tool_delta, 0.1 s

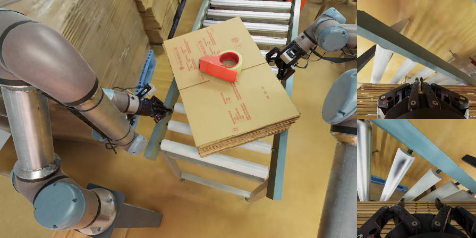R 289 782 615, -63 76 -14, 25 3 -97, 87. L -160 780 458, 66 73 19, -25 -2 97, 7. Camera 1616, -13 87 47, 99 15 0

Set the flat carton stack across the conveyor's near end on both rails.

R501501517499500500500 L497502515499500499493
